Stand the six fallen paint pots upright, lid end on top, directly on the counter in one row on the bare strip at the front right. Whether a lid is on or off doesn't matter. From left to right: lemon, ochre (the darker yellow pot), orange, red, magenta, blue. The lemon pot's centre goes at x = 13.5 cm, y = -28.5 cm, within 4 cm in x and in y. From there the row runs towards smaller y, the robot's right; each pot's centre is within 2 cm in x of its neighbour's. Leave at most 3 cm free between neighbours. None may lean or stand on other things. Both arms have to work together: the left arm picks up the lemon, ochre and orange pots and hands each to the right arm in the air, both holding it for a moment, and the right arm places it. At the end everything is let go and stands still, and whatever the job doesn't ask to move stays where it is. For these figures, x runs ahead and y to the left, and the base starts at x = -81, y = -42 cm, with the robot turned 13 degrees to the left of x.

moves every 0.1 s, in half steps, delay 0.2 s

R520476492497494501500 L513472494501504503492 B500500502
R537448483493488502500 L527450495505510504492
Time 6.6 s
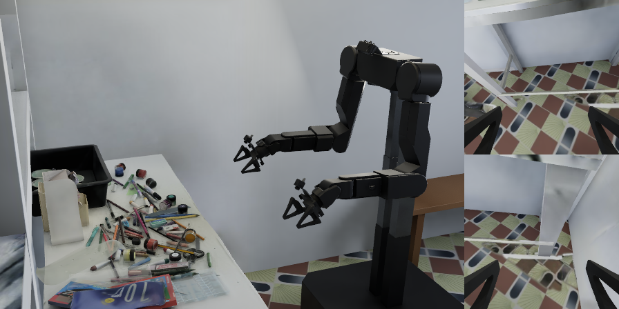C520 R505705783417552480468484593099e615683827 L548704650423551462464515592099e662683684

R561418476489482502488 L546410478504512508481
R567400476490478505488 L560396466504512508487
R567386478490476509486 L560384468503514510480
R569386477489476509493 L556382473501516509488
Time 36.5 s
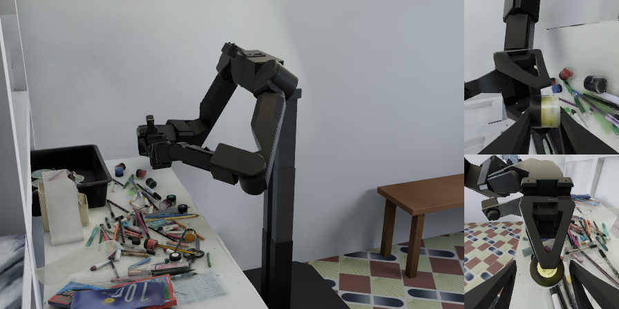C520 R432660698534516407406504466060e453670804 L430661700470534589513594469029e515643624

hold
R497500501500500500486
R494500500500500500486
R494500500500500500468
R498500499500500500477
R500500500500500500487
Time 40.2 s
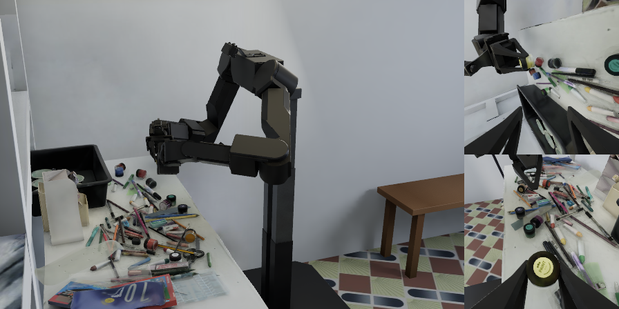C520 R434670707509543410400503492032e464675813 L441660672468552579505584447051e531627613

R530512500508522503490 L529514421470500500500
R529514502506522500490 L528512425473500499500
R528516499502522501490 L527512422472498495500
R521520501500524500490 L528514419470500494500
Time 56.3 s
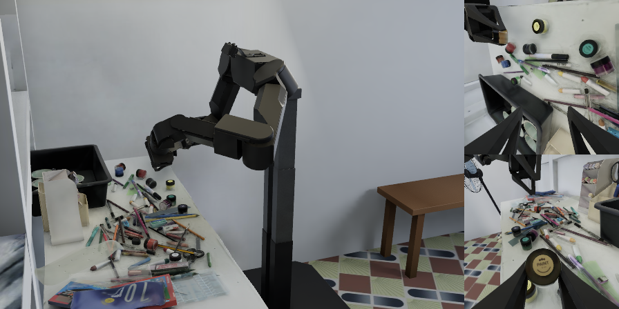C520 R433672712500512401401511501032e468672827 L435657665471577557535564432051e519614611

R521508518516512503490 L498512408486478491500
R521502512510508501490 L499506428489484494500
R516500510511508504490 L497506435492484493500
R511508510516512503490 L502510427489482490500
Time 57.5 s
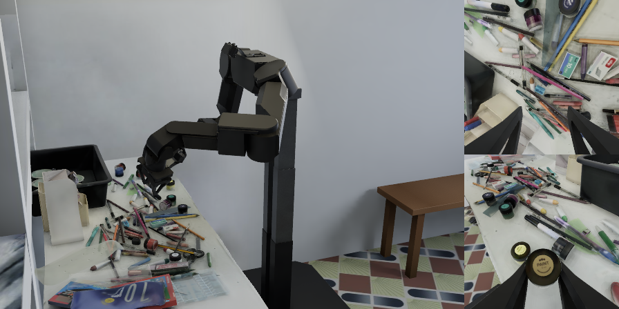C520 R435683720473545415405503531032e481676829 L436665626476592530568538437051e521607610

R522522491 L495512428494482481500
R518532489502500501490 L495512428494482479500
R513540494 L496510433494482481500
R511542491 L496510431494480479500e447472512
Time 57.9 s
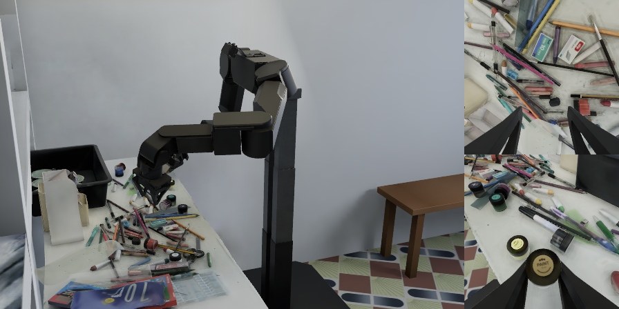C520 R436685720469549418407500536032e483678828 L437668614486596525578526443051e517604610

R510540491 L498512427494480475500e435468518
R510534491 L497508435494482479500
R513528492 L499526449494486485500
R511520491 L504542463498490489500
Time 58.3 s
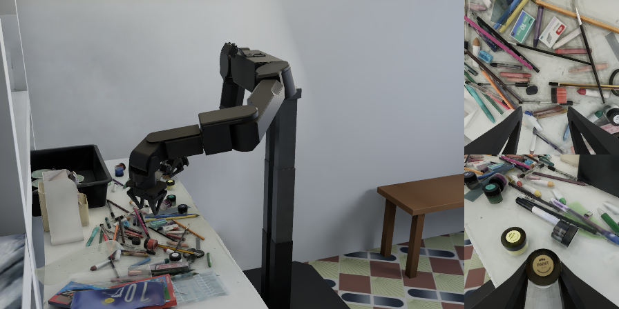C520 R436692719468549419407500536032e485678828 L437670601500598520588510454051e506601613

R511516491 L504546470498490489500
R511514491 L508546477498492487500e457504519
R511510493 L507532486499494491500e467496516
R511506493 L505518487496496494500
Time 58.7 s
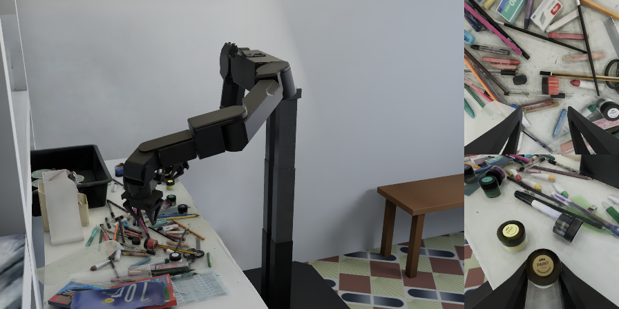C520 R436695719468550419407500536032e485678827 L438677596505598520590504458051e500602615

R511504491 L494506494
R511502491 L491510501
R510502495 L494516506
R505502498 L497520508
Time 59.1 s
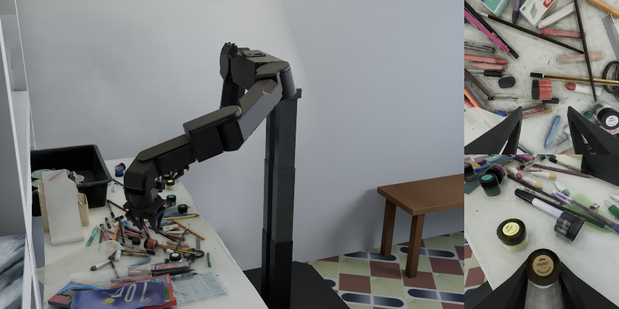C520 R436695719469550419407500536032e485678827 L439681594508598519591500459051e497602617

L500522506e487500506
L498520506e487498508
L501512498
L493498496
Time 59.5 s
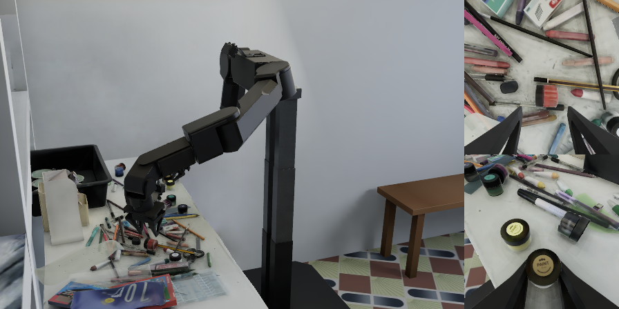C520 R437696718469550419407501536032e486678827 L440686596508598520591501459051e496603617

L494496498
L494496498
L494496500
L494496500
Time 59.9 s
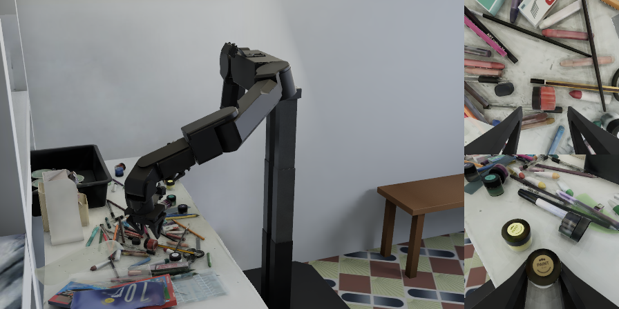C520 R437696718470550419407501535032e486678827 L440686595508598520591500460051e495603618

L494496500
L496496499
hold
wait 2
R499502502 L501508496
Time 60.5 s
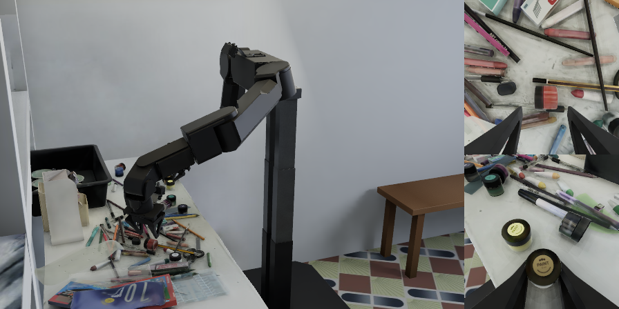C520 R437696718470550419407501535032e486678827 L439686596508598520591501459051e494603618

R499504502 L502518494
R499504502 L504528499
R499504502 L506532508
L509530511
R499504502500502500523 L508524509
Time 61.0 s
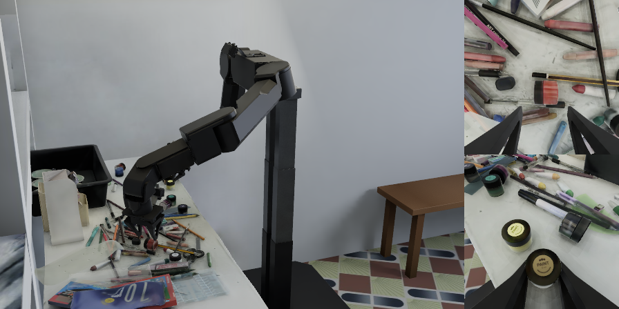C520 R437696718470549419406501535032e486678827 L438687594507598518591501460051e493604619

R499504502500500500523 L506522508
R502502501501500498517 L506524508
L504524512
L502522511
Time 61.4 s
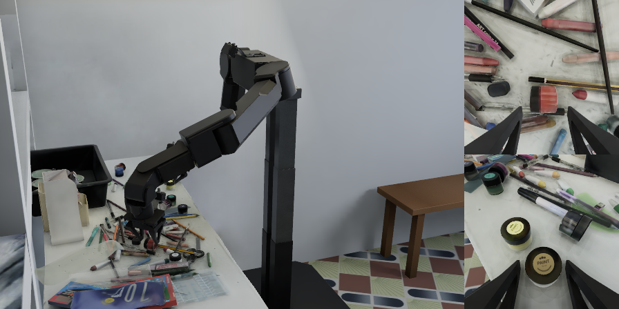C520 R437696718469550419406500535052e486679827 L439691594508598518591500459051e493606619

L503516510e494502504
L504512508e495500502
L508508501
hold
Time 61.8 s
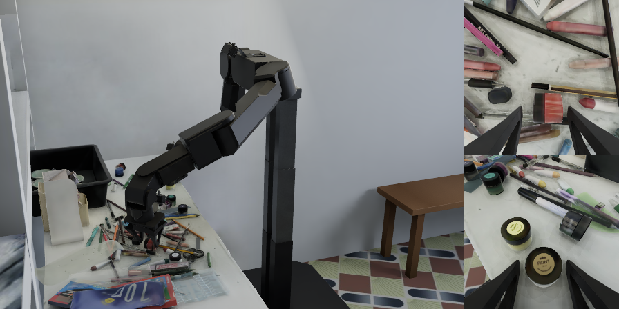C520 R437696718469550419406500535052e486679827 L439693596507598520592501460051e492607620

hold
hold
hold
L499500502500500500469
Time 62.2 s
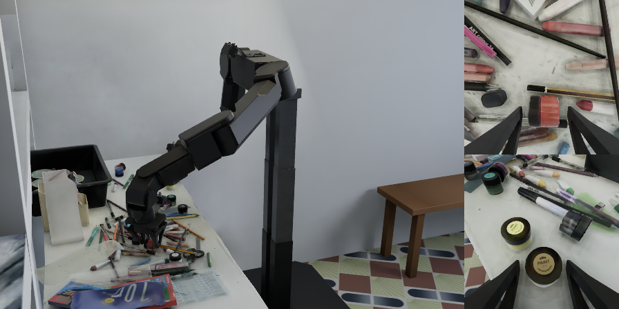C520 R437696718469550419407500535053e486679827 L440694596508598519592500460051e492607620

L499500502500500500469
L499500502500500500480
L499500502500500500492
L499500502500500500492
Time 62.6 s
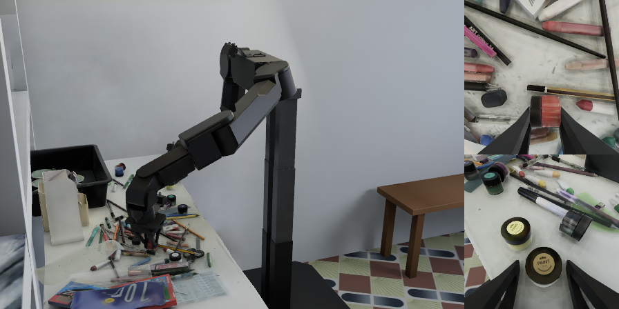C520 R437696718469550419407500535053e486679827 L440694596508598519592500460029e492607620

L499500502500500500492
R504488508
R506476515
R511458525498500499507 L500474500
R509444535499500502507 L500450500
R501434534497494497505 L494412511504504506490
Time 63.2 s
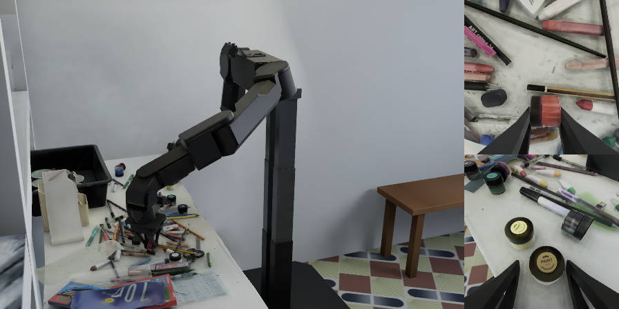C520 R439695719470551419406501535054e486678828 L440694596508598519592500460029e493606619

R498430525491488489500 L504392512508506509490
R483442518492488491500 L509410530511508512490
R473448510493490496500 L507436549514512515490
R477460505493492496500 L505456567518514515490
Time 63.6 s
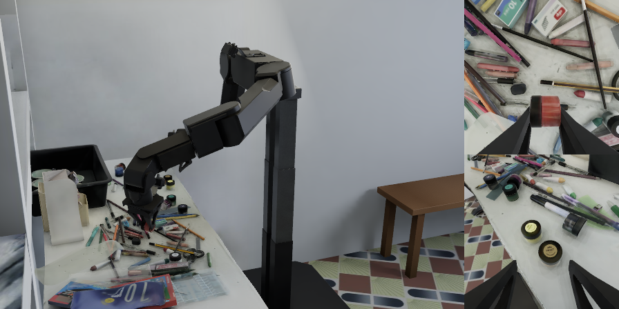C520 R441686724479552417405511530059e485676833 L438678599504597522591506459029e498598616

R477466505496492494500 L503466571518512517490e544478483
R473470504496490492500 L499470571516510520490e543484485
R470468502494490494500 L504474569513512517490
R465476503494492492500 L510484575518510517490
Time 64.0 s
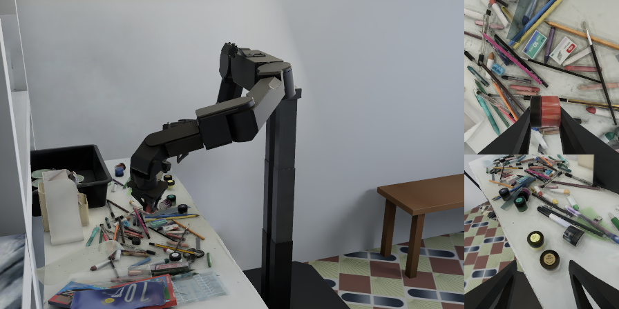C520 R440678724490548413404519522059e478673834 L438670611495594534587521455029e507594613

R466480501496492492500 L509490579518508517490
R464480500496492494500 L513494580516508516490
R472486503497496497500 L512494551509506510490
R473488504497496497500 L512492553511506510490
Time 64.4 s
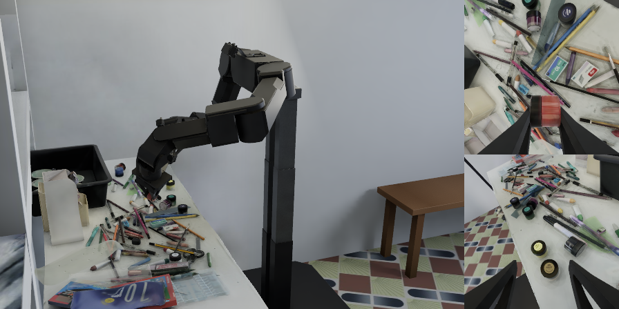C520 R436672723502543410404527511059e470671833 L437666627485588545580538453029e514594610

R475482500494490494500 L507490560514502515490
R465476498494490494500 L512492576515504518490
R468488502 L515496549509504510490
R477492500499496497500 L512492551508504509490
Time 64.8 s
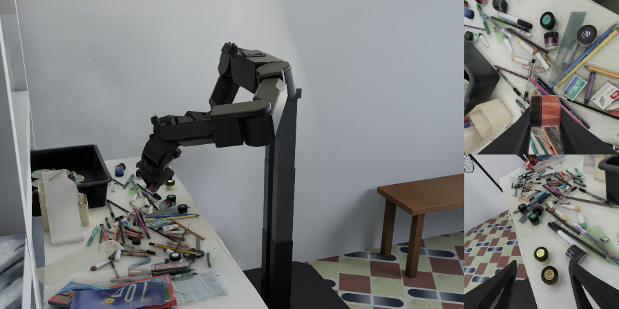C520 R434669722509539409405531504059e466669832 L437665637478583551576548455029e517596610

R480486497496490494500 L505486559509500516490
R472476495492488493500 L511486578515502518490
R473486499497496497500 L516494552509504510490
R478492497497496497500 L514494547507502511490
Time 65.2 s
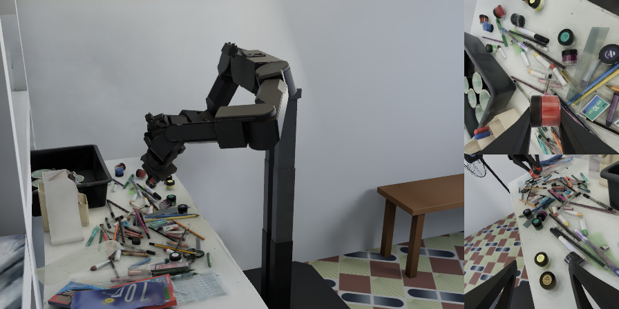C520 R431665722516535408406535497059e461667831 L436663648470577557570558459029e520599609

R483486494493490496500 L506488557509498516490
R474480489491488495500 L514488577514500515490
R477486492495494496500 L516496552508502509490
R484490486495494496500 L512492551507500511490
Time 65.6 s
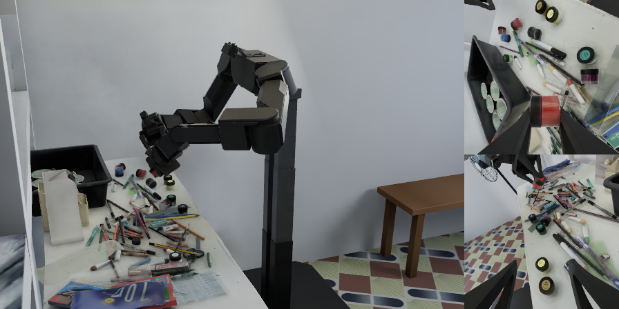C520 R427662721524530408408537488059e456665828 L436661662461568562563569464029e523602609

R493486478491490495500 L505486561509494516490
R487480470489488494500 L513488580513498517490e512536502
R488486479491492495500 L517494556508502509490e509530503
R491494478493494496500 L512494557508500509490
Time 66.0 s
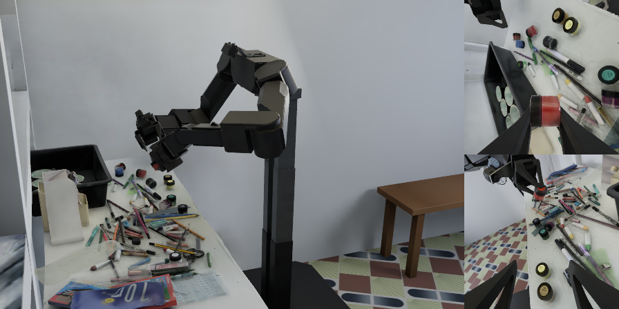C520 R426660719530525408410539482059e452663826 L436659670453562563558576470029e524605609

R499494472491492495500 L499484570509496516490
R500490464489490496500 L506486593513498517490
R498490474492494497500 L514496570510502508490
R498498474 L503500565507504504490
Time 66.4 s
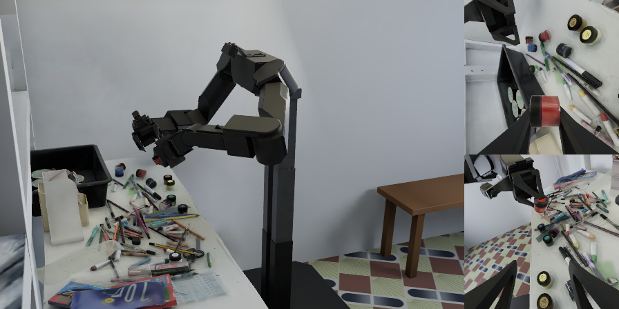C520 R426658714537519409412540473059e449663820 L435658682443553563551583477029e523611610

R505498472496498499500 L486502561504500506490
R510496463494496498500 L486506578506502506490
R512502458 L488512566506504502490
R509502461 L491518545
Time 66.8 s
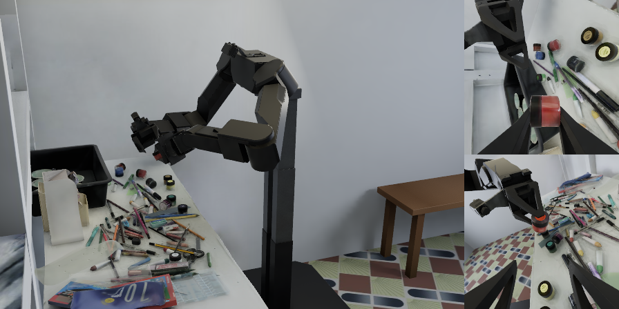C520 R427658710539515409414541470059e448664816 L433658693441548564547586479029e518617612

R512500464 L486518529
R506498477 L489516513
R505500480 L496518501
R503502480 L499516496
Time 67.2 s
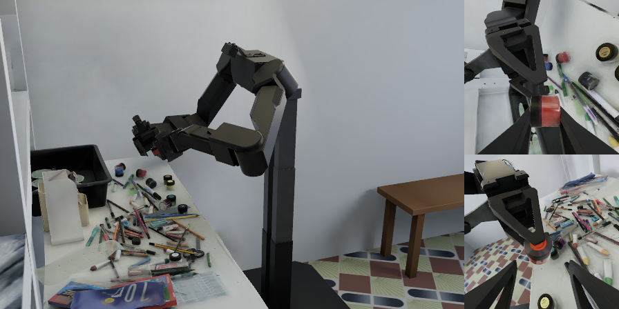C520 R430659704539515409414541470059e449666811 L430658701442545567545587481029e512621615

R506500477 L501514496
R508500477 L501514496
R503500484 L501512496
R503500484 L501510496
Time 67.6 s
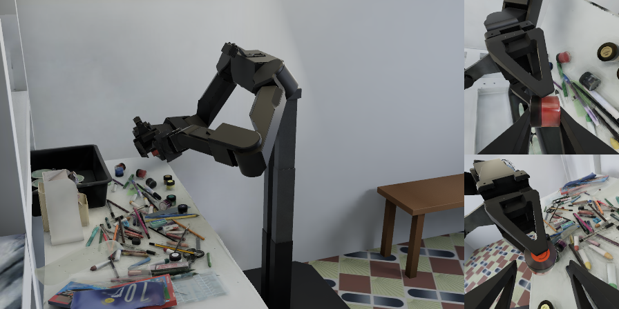C520 R430660702539515409414541470059e449667809 L430658701441546567546587480029e511622615

R504502482 L501504498
R507500481
R505500487
R500500494
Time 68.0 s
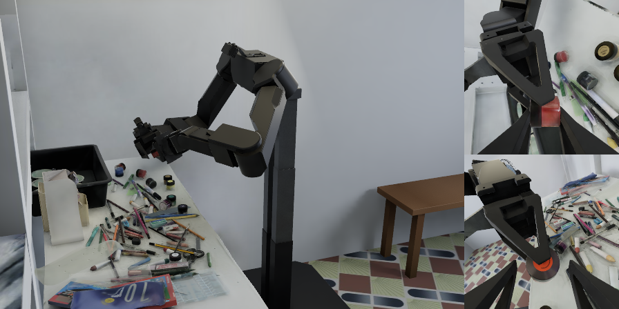C520 R431660700539515409414541470059e449667807 L430660700441547566546586480029e512622615

R499500496
R499500496
R499500496
R499498496
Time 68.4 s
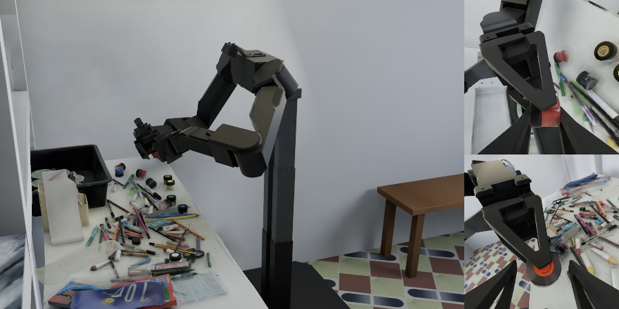C520 R432660699539515409414541470059e449668806 L430660700441547566547586480029e512622615

R499496497
R498496499
hold
hold
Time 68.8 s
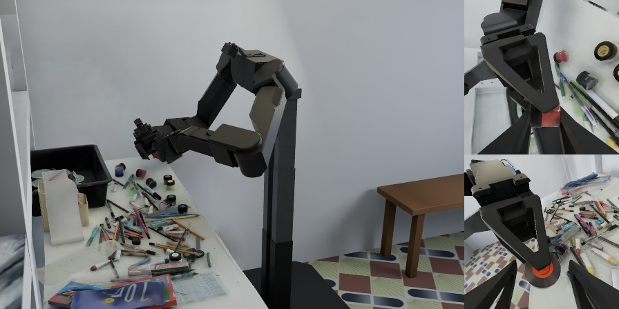C520 R431660698539515409414541470059e449667806 L430660700441547566547586480029e512622615

hold
R500500500500500500463
R500500500500500500463
R500500500500500500475
R500500500500500500490
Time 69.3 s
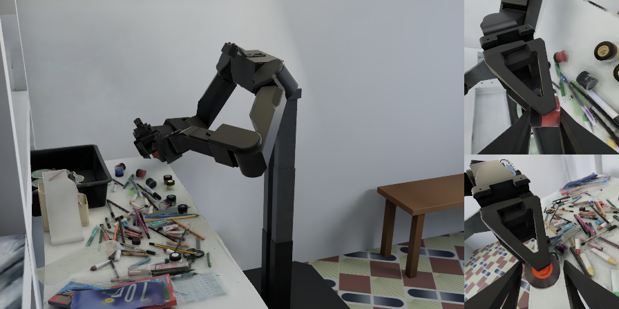C520 R431660698539515409414541470033e449667806 L430660700441547566547586480029e512622615

R500500500500500500490
R500500500500500500490
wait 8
L500500500499500502524
L500500500499500502524
L502500501500500500518
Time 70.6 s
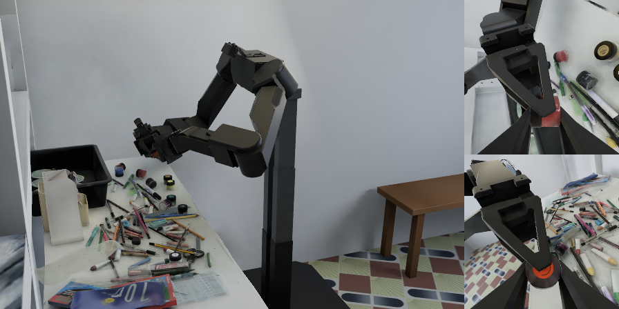C520 R431660698539515409414541470032e449667806 L430660700441547566546586480031e512622615

hold
hold
hold
hold
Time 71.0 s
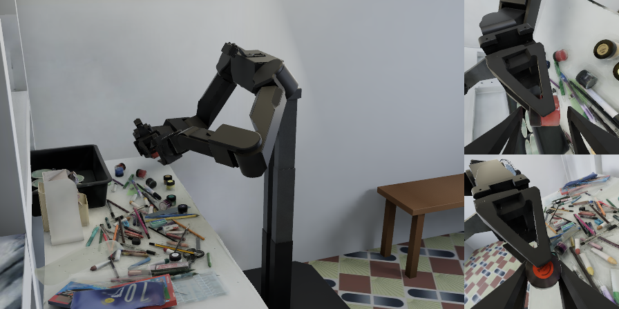C520 R431660698539515409414541470032e449667807 L430660700441547566546586480051e512622615

R490502522
R480508546
R477522566508514507490
R475538578518528515490
R506530576516528520490 L497498509
R526520564514526522490 L490496516
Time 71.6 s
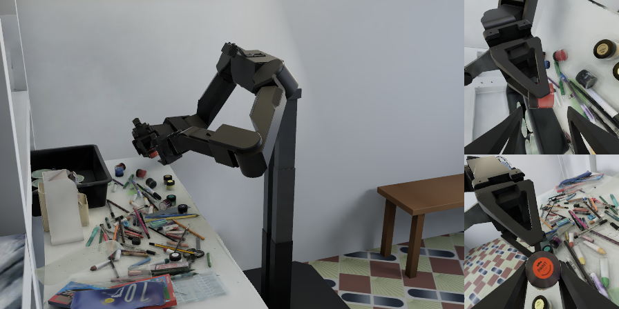C520 R428663705534520408411539476032e451667811 L430660700441547566546586480051e511623615

R528512559512526521490 L477502535499502485500
R528514560514528522490 L465508551495502471500
R525520557514528522490 L449496544491502471500
R526520553514526520490 L454494529491500471500
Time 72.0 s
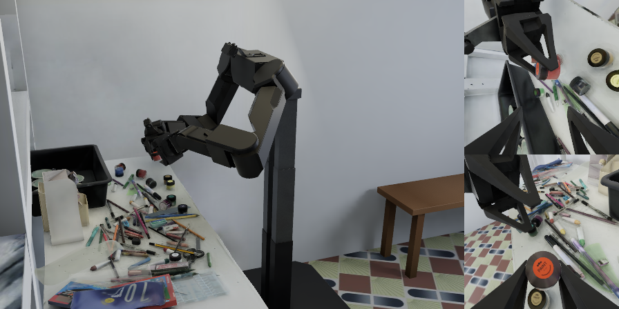C520 R429670716510536407404527500032e463671824 L430663704446553566555581480051e507623617

R522530548514526520490 L458504517488496468500
R519532543512524519490 L459508520486498468500
R520538534512522515490 L454504529485500469500
R514538526512522515490 L452504528484498467500
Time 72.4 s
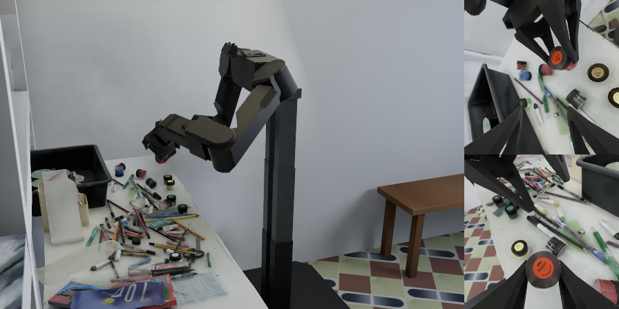C520 R431677725485546412403511522032e477674831 L425665712463569562573563474051e490621625

R514546513506514508490 L448508527481496468500
R516554503499506502490 L448510529479494469500
R507560504 L447510530476494471500
R504566506504502493490 L444512534473496474500
